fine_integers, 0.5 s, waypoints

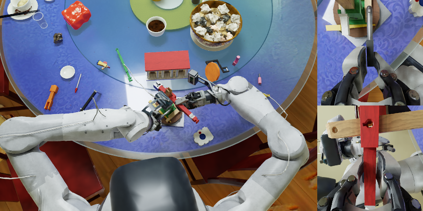R 425 -85 201, -21 97 -6, -10 -9 -99, 19. L 370 -8 156, 33 -38 -86, -74 -67 1, 10. Camera 58 -22 1139, 36 1 -93, 1 -100 -1
42499,-8529,20133,-16370,-806,2565,1934,37045,-846,15607,25980,-11481,6943,1030

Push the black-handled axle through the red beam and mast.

42440,-8519,19657,-16383,-782,2581,0,39620,1427,17873,25985,-11474,6734,0
